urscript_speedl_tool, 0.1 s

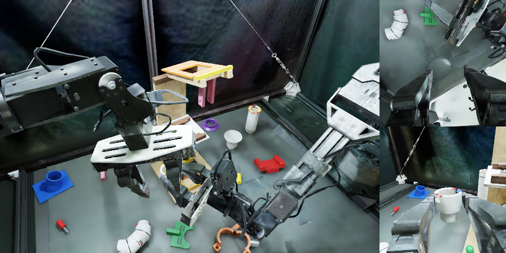R -42 478 369, -84 -12 53, 53 3 85, 35. L -43 373 253, 25 97 0, 97 -25 0, 45. Camera 633, 1 67 74, 100 -1 0

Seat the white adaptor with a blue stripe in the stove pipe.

speedl(in_tool([-0.018, 0.023, 0.004, -0.12, 0.03, -0.03]), a=5) # right
rq_move(255) # right
speedl(in_tool([0.011, 0.001, -0.046, 0.01, 0.03, 0.01]), a=5) # left
rq_move(88) # left
